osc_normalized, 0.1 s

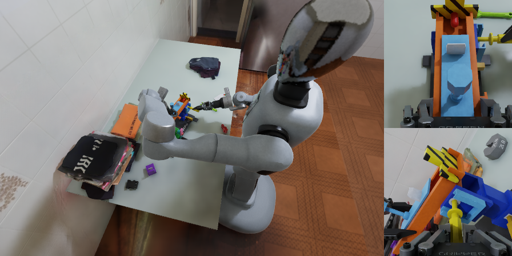R 404 -165 162, 88 38 -28, -7 -48 -87, 16. L 505 -61 189, -6 -50 -86, -99 12 0, 60. Camera 134 540 1041, 21 -53 -82, -93 -38 0

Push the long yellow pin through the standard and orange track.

[0.017, -0.001, 0.000, 0.000, 0.000, 0.000, 1.00, 0.000, 0.000, 0.000, 0.000, 0.000, 0.000, 0.62]
